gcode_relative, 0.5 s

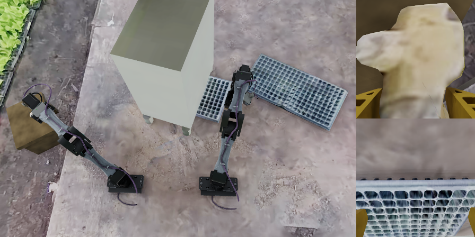R 454 -320 112, 6 24 -97, -95 30 2, 93. L 327 708 197, 29 54 -79, 87 -49 -2, 54. Camera -247 -204 1463, 39 12 -91, 5 -99 -11

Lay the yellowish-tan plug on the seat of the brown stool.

T2 G91 G1 X-28.7 Y34.5 Z-26.4 A-0.1 B-0.3 C3.7 S14.7
